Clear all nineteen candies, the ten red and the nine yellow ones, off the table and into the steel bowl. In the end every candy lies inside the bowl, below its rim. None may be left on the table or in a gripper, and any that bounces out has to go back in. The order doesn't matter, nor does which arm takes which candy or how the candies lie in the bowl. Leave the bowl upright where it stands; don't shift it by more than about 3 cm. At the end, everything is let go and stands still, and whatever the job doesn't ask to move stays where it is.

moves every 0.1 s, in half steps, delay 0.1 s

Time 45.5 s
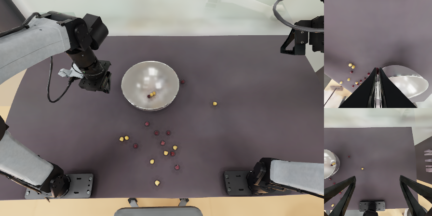C563 R591578328499588547600500501098 L458629328511599497521500598007

L498494500503506503500
L500494500504506501500
L500494500
L500496500
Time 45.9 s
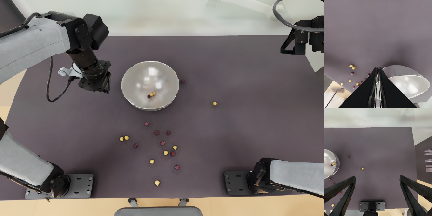C563 R591578328499588547600500501098 L458628328510599499524499597007

hold
hold
hold
L521480507502510509500
L541458516504524517500
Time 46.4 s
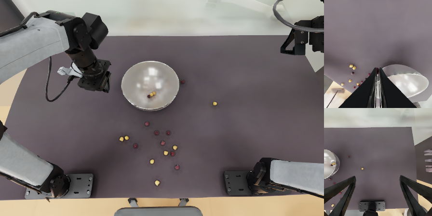C563 R591578328499588547600500501098 L458627328509600498526499597007

L563458531507532522500
L569480539505532524500
L547504529501522521500
L547522526501520521500
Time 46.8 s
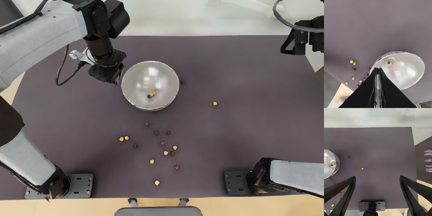C563 R591578328499588547600500501098 L470619332500600502544498590007

L554532523503520521500
L549534520502518519500
L548548513499510514500
L548558513498502508500
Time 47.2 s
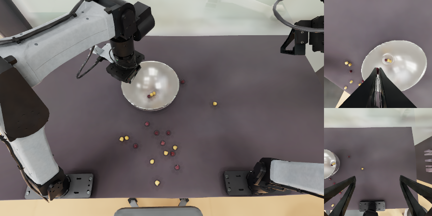C563 R591578328499588547600500501098 L479622334493600505553500585007

L550562514499498506500
L557570511497494503500
L555568511497492503500
L553566510499492504500
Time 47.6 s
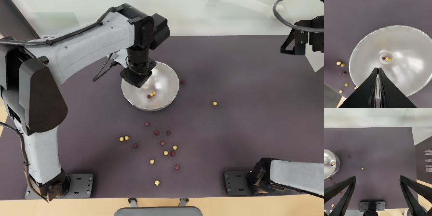C563 R591578328499588547600500501098 L488630334491600504556501583007

L537552507500492502500
L523550507500492502500
L512550509500492502500
L507556506497492503500
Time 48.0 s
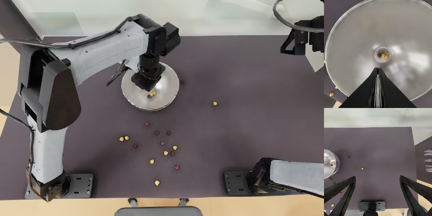C563 R591578328499588547600500501098 L494634336493600506555499584007

L502560499494494507500
L497560493492494508500
L496560491492494508500
L494560492492494508500
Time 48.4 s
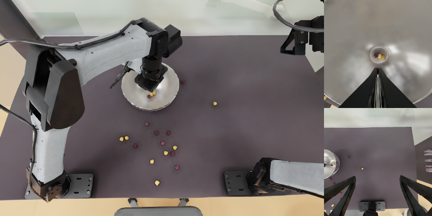C563 R591578328499588547600500501098 L495638337493600507555498584007

L494558492492494508500
L494558490492494506500
L494554490492496506500
L492548490492496508500
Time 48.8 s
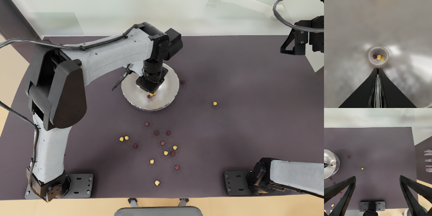C563 R591578328499588547600500501098 L496641337493600507554498584007

L492542490492496508500
L492542492492496506500
L492540492492494506500
L492538492492494506500
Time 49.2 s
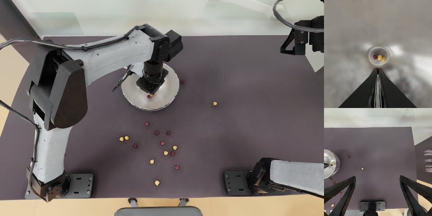C563 R591578328499588547600500501098 L496642336493600506554499584007

L492534492494496507500
L493520494
L496508499
hold
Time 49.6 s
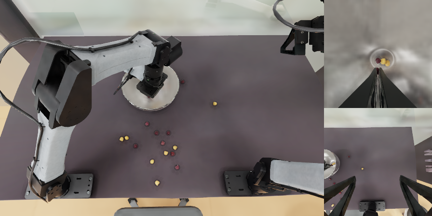C563 R591578328499588547600500501098 L495646335490599503553503585007

hold
hold
hold
L500498500500500500522
L500496500500500500522
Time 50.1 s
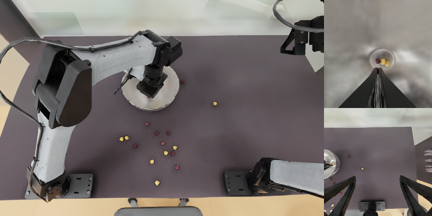C563 R591578328499588547600500501098 L495646335490599504553502585018

L505454497499508498511
L510414494497518497500
L508388475498530491500
L508384457502542484500
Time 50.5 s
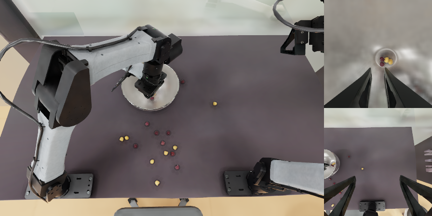C563 R591578328499588547600500501098 L493639334487599501556507582029

L495398433499542485500
L488406421499542485500
L483426422497538487500
L480442419494536488500
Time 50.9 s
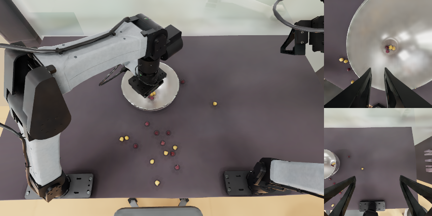C563 R591578328499588547600500501098 L492627323492600503571504570029

L479448415494536488500
L478450417494534488500
L482474418494534488500
L484502420494532488500
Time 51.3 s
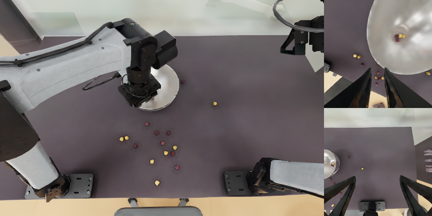C563 R591578328499588547600500501098 L487623310493600501581505558029

L487520425494530490500
L491532432496520491500
L494538439498512489500
L493542441498506491500
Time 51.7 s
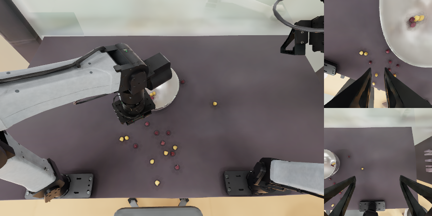C563 R591578328499588547600500501098 L484631300495600499587505549029

L491544442497504493500
L494546445497500493500
L495542450500498492500
L498522463500498492500
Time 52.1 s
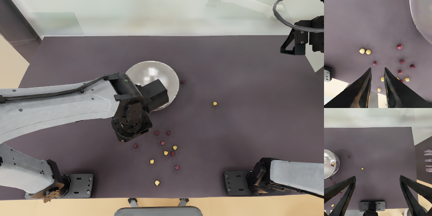C563 R591578328499588547600500501098 L482642291495600499589505546029

L500516475500496492500
L505516487500496492500
L505520489497498493500
L505518489497500493500
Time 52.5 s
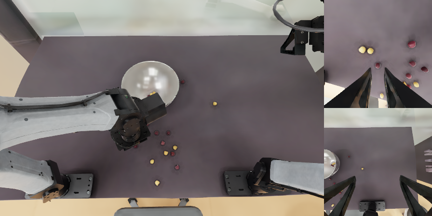C563 R591578328499588547600500501098 L481647288496600500588504547029

L505516489
L503514488
L504514491
L504514491
